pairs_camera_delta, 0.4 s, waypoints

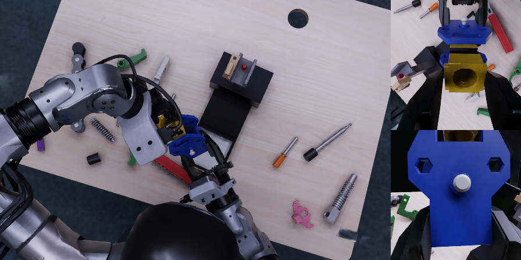R -4 20 897, -46 -89 1, 85 -45 -28, 40. L -50 -11 803, 43 28 86, -85 44 29, 35. Camera 1082, 0 -17 -99

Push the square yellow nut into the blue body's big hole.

R: position x=+0 y=+0 z=+0 rotation rx=-0.2 ry=+0.0 rz=+0.1 grip=-40 | L: position x=+2 y=+1 z=+6 rotation rx=-0.5 ry=-0.5 rz=-0.2 grip=-35
